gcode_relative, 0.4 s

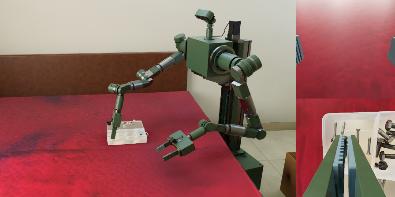R 633 32 42, 27 17 -95, -17 -96 -23, 3. L 464 391 91, 93 -1 -38, -1 -100 1, 86. Camera 983 1618 874, -32 -88 -34, -94 34 0

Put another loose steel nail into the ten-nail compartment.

T1 G91 G1 X1.1 Y-0.4 Z-10.0 A0.2 B-0.7 C-0.2 S18.5
